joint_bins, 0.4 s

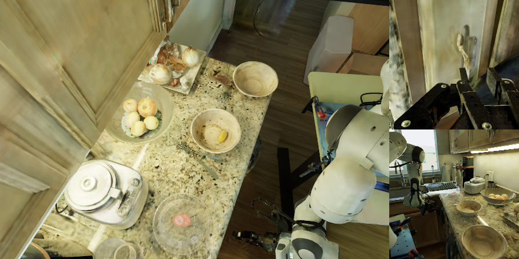R joints 39 63 17 -107 -117 113 75, 458 384 -100, 85 -16 -51, -49 15 -86, 31. Camera 622 471 961, 3 -45 -89, -100 -8 0

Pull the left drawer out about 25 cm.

129 127 127 128 129 129 129 92
